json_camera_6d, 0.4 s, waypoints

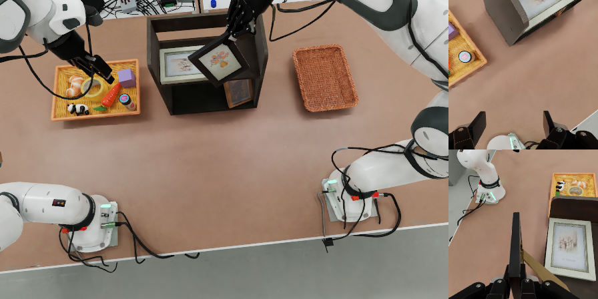R 8 -307 731, -54 50 68, -29 -87 40, 14. L -348 -204 745, 21 36 91, 87 36 -34, 75. Camera 1113, -1 -31 -95
{"right": {"position": [0.008, -0.307, 0.731], "rotation": [-0.789, -0.022, -0.614, -0.290, -0.868, 0.404], "gripper": 0.014}, "left": {"position": [-0.348, -0.204, 0.745], "rotation": [0.447, -0.862, 0.238, 0.869, 0.357, -0.342], "gripper": 0.075}}

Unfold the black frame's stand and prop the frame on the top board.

{"right": {"position": [0.040, -0.341, 0.760], "rotation": [-0.708, -0.246, -0.662, -0.175, -0.847, 0.502], "gripper": 0.000}, "left": {"position": [-0.411, -0.182, 0.735], "rotation": [0.368, -0.886, 0.281, 0.930, 0.346, -0.127], "gripper": 0.074}}
